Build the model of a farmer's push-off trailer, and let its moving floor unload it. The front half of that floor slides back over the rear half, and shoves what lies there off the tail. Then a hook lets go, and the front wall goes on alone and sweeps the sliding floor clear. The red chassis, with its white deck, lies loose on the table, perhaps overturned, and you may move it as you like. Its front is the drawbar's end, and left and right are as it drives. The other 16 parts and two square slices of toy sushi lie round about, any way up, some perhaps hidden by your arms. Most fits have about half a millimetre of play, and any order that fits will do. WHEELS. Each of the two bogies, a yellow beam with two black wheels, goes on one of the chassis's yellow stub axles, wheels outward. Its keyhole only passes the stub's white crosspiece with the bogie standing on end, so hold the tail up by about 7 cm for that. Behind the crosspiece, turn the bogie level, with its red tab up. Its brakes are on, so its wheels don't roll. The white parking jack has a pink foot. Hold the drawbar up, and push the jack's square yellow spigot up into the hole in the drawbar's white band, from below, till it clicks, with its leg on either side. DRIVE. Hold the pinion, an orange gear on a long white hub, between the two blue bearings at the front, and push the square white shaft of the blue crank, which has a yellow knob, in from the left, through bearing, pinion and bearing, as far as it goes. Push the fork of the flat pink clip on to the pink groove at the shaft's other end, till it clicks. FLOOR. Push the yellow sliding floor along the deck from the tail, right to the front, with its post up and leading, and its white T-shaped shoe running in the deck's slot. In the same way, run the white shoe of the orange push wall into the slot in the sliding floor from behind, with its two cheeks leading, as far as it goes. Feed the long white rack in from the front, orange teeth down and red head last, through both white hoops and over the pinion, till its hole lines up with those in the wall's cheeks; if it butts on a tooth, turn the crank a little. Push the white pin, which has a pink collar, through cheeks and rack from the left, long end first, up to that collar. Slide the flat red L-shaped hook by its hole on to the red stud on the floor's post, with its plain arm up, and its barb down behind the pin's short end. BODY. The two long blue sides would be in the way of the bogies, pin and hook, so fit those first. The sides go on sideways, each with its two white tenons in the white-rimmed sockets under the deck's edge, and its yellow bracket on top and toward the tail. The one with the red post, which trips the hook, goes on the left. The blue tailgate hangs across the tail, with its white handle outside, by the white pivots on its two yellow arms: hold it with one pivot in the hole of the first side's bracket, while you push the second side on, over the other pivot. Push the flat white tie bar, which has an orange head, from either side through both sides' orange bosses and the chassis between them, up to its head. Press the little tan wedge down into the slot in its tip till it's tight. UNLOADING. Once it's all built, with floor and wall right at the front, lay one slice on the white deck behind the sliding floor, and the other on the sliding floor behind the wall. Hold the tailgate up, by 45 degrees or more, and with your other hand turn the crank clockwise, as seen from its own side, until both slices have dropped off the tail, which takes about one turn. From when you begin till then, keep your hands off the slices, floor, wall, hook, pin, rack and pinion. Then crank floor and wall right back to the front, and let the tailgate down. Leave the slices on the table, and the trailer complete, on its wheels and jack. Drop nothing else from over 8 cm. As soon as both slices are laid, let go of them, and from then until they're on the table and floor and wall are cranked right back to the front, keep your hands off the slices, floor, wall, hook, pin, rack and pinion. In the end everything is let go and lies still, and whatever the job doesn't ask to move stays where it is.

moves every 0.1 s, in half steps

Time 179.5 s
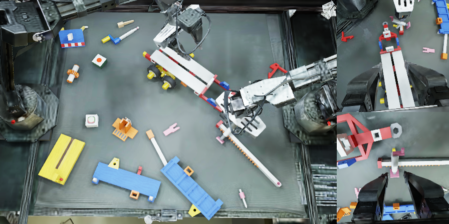C569 R549732327504600501567498426029 L520701371553572456430508429043

L554556465480494493500
L556562464477492493500
L556566462477490493500
L549564466481490495500
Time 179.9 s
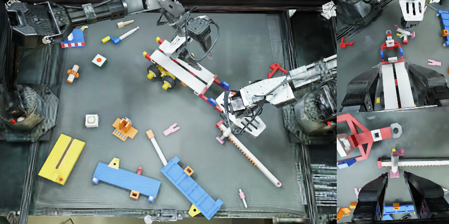C569 R549732327504600501567498426029 L529707366560565452435505424043

L540560469485492498500
L532556476487494501500
L527548479488494500500
L520542483491496501500
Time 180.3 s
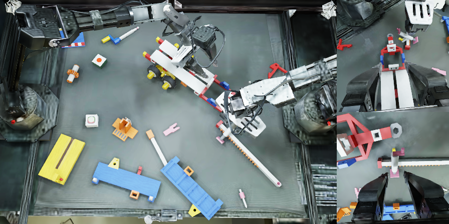C569 R549732327504600501567498426029 L533712363563561452438502422043

L519538484491498501500
L516540488492498502500
L515538486492498502500
L514534485491498501500
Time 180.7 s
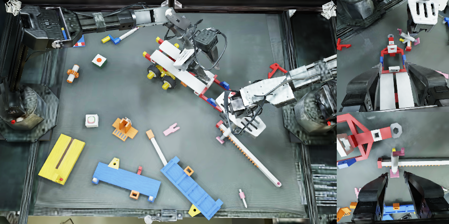C569 R549732327504600501567498426029 L535714362563560452439501421043

L515534486491498501500
L514536485492498502500
L512534488494498501500
L508530490494498501500
